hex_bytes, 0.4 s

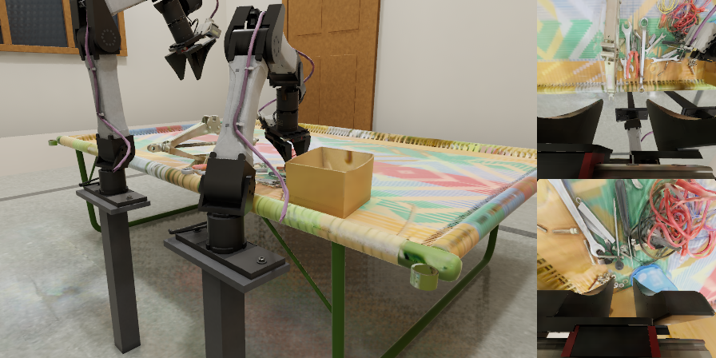R 70 218 1010, 1 97 23, 85 -14 51, 36. L -228 -17 1152, 34 89 31, 68 -1 -73, 87. Camera 283, 0 25 97, 100 0 0

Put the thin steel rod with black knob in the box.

80180380180080080095F800800800800800800000
